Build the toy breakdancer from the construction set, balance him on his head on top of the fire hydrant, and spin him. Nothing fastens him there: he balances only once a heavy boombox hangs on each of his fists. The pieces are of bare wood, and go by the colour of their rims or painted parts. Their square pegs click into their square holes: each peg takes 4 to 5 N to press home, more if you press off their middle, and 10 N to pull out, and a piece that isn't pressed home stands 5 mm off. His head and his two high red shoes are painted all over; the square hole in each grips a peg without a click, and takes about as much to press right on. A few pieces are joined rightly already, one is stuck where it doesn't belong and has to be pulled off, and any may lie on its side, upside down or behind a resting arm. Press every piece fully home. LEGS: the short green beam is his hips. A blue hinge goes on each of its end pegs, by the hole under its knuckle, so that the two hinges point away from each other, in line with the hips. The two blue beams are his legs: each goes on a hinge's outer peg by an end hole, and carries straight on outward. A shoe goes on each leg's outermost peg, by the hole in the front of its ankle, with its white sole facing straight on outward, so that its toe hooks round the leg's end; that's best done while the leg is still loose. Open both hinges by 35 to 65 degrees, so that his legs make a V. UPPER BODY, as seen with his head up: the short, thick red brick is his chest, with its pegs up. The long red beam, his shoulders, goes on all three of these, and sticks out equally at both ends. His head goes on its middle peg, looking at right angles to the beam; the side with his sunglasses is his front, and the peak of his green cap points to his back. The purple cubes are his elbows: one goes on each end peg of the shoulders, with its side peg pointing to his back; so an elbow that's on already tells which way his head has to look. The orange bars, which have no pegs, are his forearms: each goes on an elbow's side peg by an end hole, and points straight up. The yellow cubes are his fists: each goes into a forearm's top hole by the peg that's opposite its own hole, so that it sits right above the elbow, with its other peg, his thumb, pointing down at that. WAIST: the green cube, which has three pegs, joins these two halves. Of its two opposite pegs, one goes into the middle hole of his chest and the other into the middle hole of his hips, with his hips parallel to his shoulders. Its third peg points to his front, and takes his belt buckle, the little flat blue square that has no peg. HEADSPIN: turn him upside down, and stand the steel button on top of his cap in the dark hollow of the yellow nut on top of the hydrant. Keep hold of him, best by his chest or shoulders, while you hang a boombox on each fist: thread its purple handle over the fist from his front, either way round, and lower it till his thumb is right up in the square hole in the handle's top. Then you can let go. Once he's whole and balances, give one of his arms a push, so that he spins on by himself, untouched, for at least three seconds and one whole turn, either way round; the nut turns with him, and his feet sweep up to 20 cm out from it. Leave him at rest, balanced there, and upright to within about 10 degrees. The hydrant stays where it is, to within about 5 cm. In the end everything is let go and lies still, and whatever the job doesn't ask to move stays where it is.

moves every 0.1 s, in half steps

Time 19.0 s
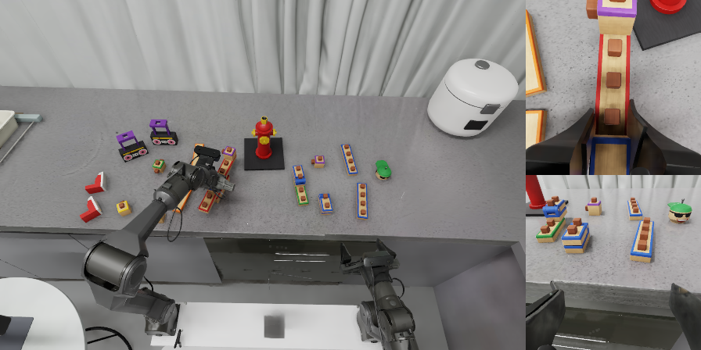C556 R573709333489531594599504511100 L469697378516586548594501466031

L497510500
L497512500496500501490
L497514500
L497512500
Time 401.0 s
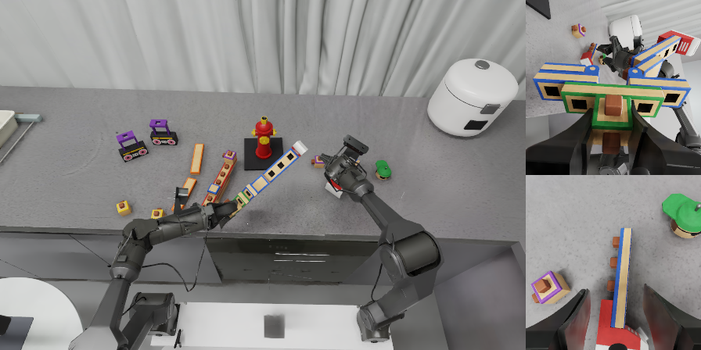C556 R569700389530578554579511440050 L483669339588522542532407481031

R504496499
R504498499
R510508507497502497500
R517518514496506496500
R522528520493508496500
R526532527493510496500
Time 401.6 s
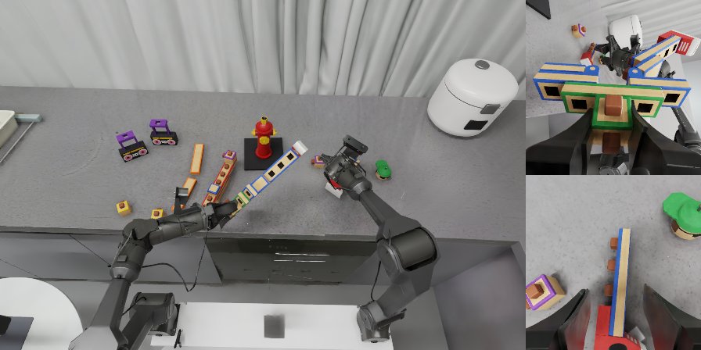C556 R571703391532579552578508438050 L483669339588522542532407481031

R526532527494510497500
R526530527494510497500
R519518520496508499500
R518514519499506499500
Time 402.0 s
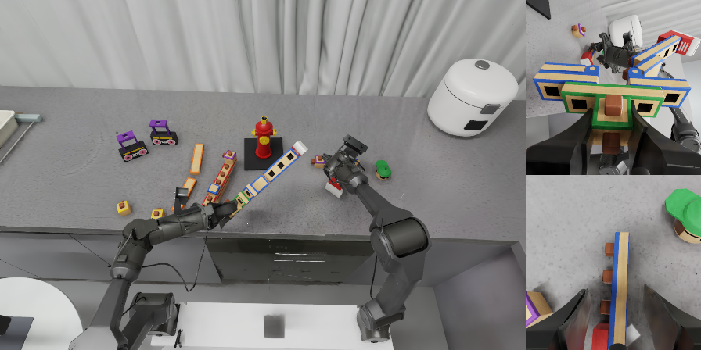C556 R574708394536580548576505435050 L483669339588522542532407481031

R517514514499506499500
R517514514497506500500
R514508512
R511506512
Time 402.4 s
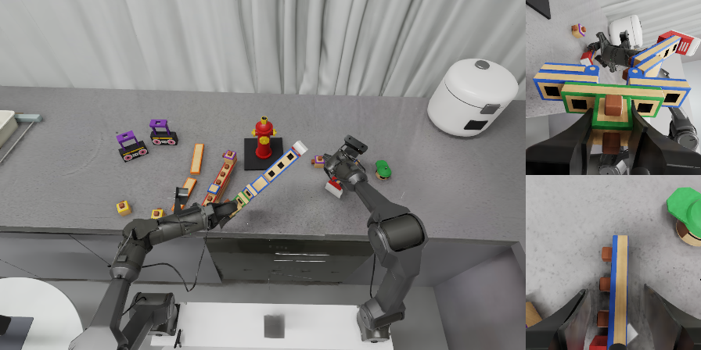C556 R576711396537581546575503434050 L483669339588522542532407481031

R511506512500506500500
R511508512
R513508510500506500500
R513508510500506500500
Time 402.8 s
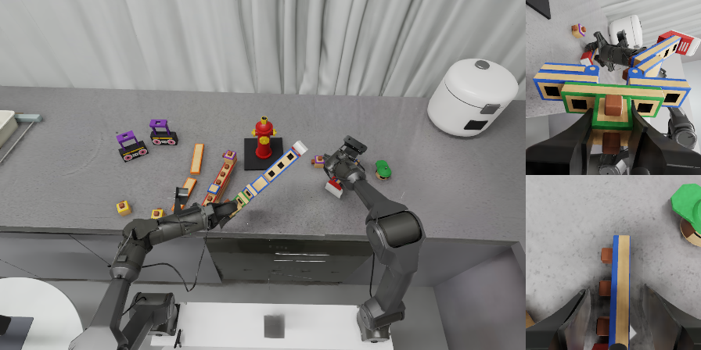C556 R576714397538581544575501434050 L483669339588522542532407481031

R511502509
R510498507
R508494506
R508492506
R508492503
R508492503
R508492503
R508494503
R508492503
R508492503
R508494503
R508492503
R507494502
R507494502
R507492502
R507494502
R508494503
R507494502
R507494502
R507492502
R507494502
R508494503
R507494502
R507492502
R507494502
R508492506
R510492507
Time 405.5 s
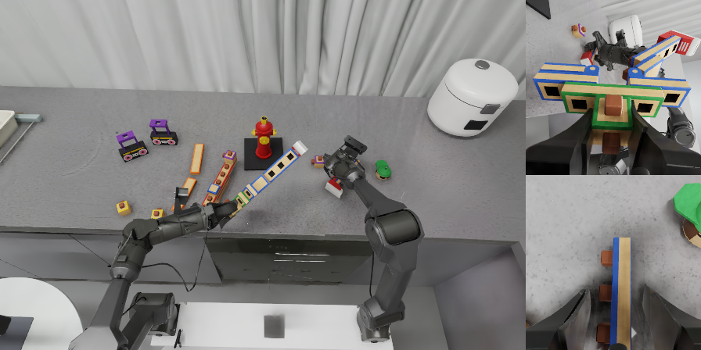C556 R577714398538581544574501433050 L483669339588522542532407481031

R511492509
R513492507501506501500
R511492506501506501500
R508494503
